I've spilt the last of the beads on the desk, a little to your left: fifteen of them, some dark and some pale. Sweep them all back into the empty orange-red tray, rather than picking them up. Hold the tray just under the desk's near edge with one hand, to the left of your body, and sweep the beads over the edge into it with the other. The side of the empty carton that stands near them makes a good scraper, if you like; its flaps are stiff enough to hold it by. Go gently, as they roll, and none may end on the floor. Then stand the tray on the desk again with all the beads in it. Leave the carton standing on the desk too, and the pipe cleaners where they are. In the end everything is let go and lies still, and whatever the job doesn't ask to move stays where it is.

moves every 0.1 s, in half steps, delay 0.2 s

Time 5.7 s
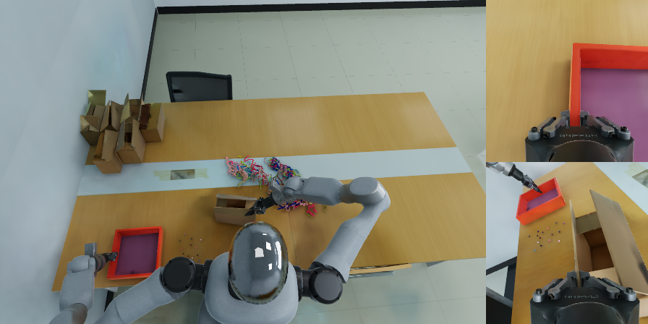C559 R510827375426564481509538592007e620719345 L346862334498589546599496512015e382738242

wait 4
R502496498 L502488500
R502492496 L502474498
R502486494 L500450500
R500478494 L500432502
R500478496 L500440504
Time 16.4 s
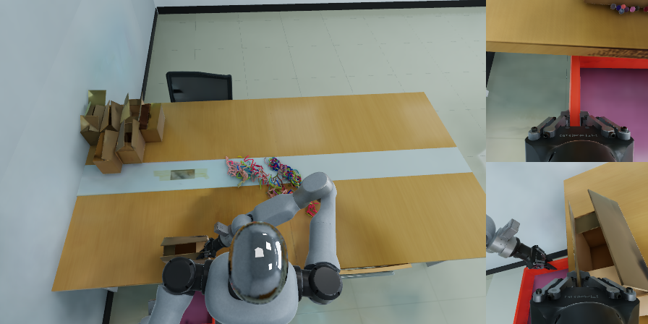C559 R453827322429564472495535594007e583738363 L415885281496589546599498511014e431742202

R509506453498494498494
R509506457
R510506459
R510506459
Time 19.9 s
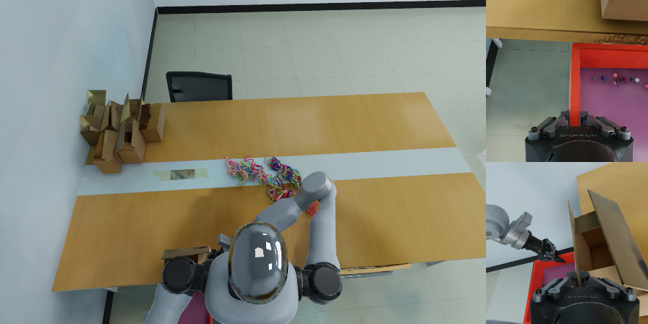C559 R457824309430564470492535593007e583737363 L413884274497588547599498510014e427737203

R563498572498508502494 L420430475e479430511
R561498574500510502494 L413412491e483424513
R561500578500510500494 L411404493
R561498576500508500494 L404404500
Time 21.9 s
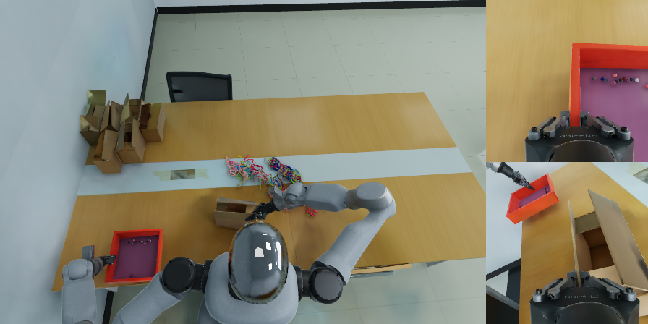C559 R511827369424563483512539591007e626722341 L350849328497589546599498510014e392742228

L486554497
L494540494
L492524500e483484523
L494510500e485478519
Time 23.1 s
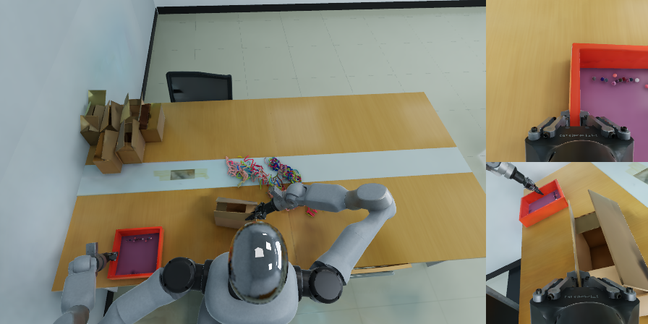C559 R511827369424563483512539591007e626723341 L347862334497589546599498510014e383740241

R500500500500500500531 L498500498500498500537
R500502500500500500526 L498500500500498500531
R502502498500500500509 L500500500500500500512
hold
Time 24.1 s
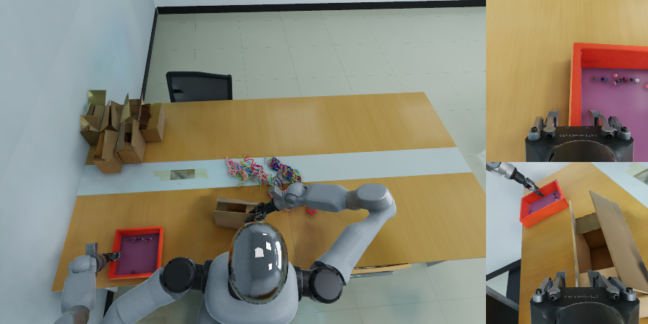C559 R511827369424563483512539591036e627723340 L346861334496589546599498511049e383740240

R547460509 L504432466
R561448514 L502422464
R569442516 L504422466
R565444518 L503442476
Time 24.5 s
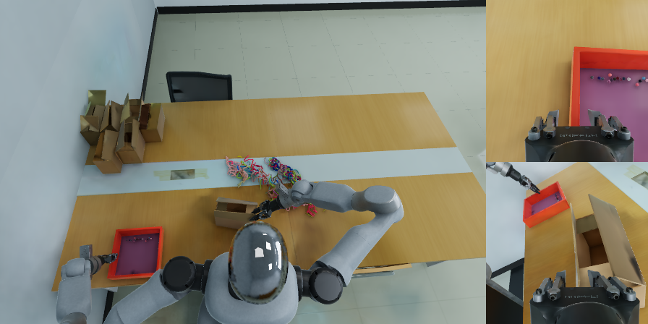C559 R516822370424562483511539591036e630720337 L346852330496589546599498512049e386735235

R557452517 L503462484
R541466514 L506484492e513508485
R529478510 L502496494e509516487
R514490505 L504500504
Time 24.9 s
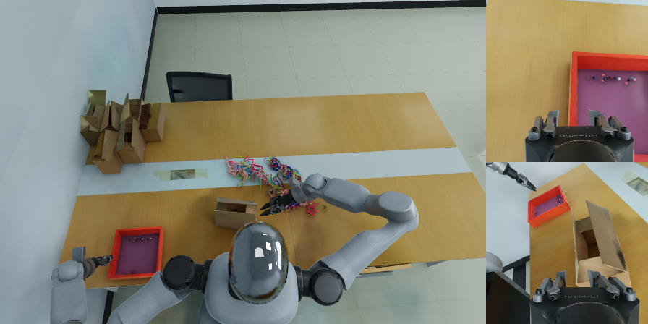C559 R530810372424562483511539591036e636714327 L346840324496589546599498511049e391729229

R506498504
hold
hold
hold
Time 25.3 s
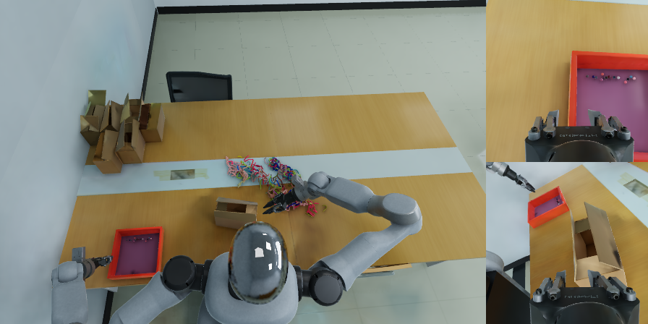C559 R532808373424562483511539592036e638713325 L346840324496589546599498511049e392730227

hold
hold
hold
hold
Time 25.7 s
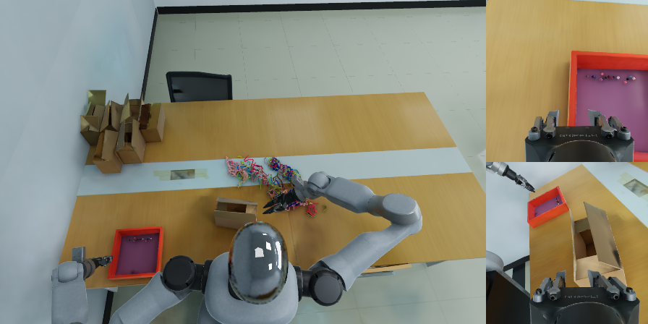C559 R532808373424562483512539591036e638713325 L347840324497589546599498511049e392730227

hold
hold
hold
hold
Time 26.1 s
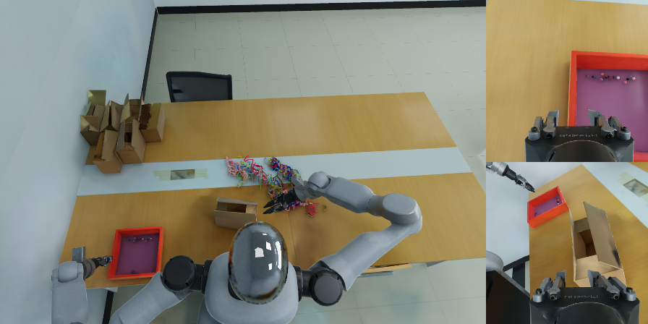C559 R532809373424563483512539591036e638713325 L347840324497589546599498511049e392731227

hold
hold
hold
hold
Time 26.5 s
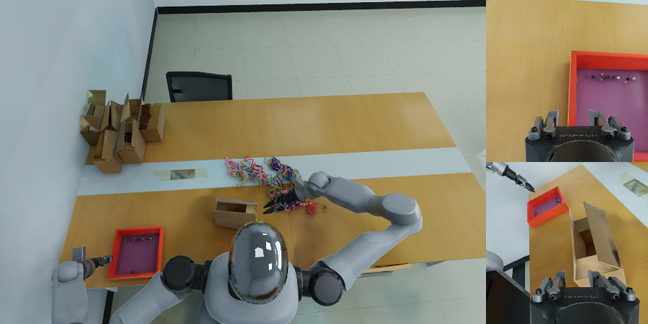C559 R532808373424563483512539591036e638713325 L347840324497589546599498511049e392731227

done
